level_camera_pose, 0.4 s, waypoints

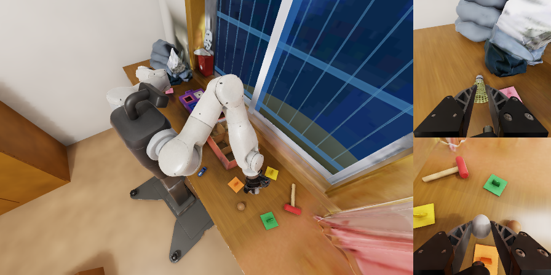R 257 825 241, 31 91 -27, -66 0 -75, 35. L -447 821 1184, 6 72 69, 100 -7 -2, 18. Camera 913, 0 82 58, 100 0 0
R564706310531591473434500425035 L388705546506572569600493498018

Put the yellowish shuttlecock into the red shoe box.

R564706310531591473434500425000 L387706545503574567600500496020
